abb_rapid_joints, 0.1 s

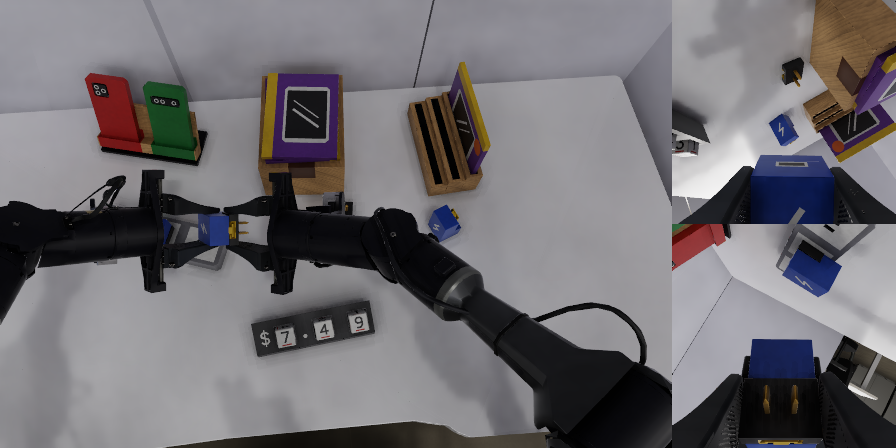R joints 34 102 -74 80 29 49, 351 71 179, 31 84 -44, -87 8 -48, 38. L joints -7 93 -67 -59 57 -51, 359 112 170, 26 -75 -61, 88 -8 48, 36. Camera 100 -34 799, 37 -3 -93, -7 -100 0
T_ROB_R: MoveAbsJ [33.9,102.2,-73.5,80.4,29.4,49.3], vmax, fine, tool0;
T_ROB_R: g_MoveTo 38.4;
T_ROB_L: MoveAbsJ [-6.7,92.6,-67.5,-58.6,57.1,-51.0], vmax, fine, tool0;
T_ROB_L: g_MoveTo 35.6;

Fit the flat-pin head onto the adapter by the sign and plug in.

T_ROB_R: MoveAbsJ [33.9,104.9,-73.0,78.9,26.9,49.9], vmax, fine, tool0;
T_ROB_R: g_MoveTo 26.8;
T_ROB_L: MoveAbsJ [-7.9,91.1,-68.0,-60.8,60.9,-50.9], vmax, fine, tool0;
T_ROB_L: g_MoveTo 24.3;
